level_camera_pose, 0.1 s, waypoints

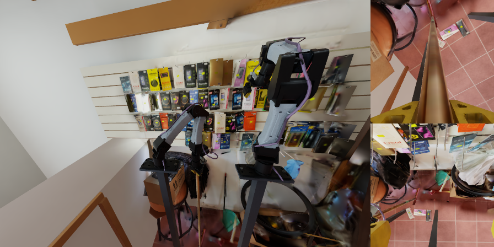R 408 101 635, 6 87 49, 99 1 -14, 82. L 43 634 587, 3 100 5, 75 1 -66, 22. Camera 672, -3 36 93, 100 7 0
R602525409506587549599501486082 L511659397503600505575501434022

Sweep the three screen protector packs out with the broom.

R602525409505587549599501487083 L498662401508600500574494433000
